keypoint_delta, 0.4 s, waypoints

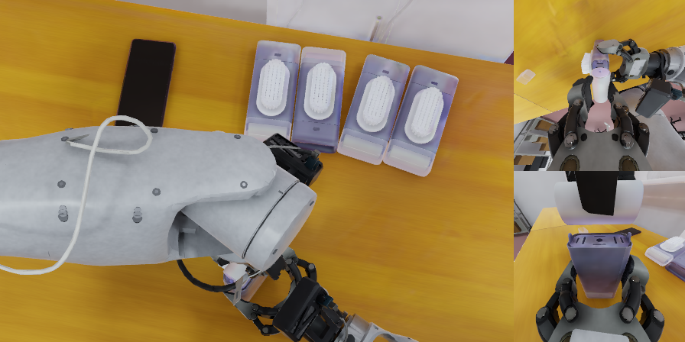R -14 777 129, -80 0 60, 60 0 80, 82. L -10 687 127, 0 100 0, 81 0 -59, 24. Camera 882, 0 95 33, 100 0 0

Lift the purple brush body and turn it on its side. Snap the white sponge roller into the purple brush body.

R500500500524500533476500467 L500518500481501514520501485
